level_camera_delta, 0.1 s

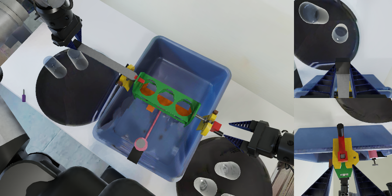R 288 741 93, -65 67 36, -50 -2 -87, 44. L -267 717 416, -1 100 0, 51 1 86, 30. Camera 935, 0 96 27, 100 0 0

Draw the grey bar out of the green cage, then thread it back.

R500500500500500500501 L486499509500499500470
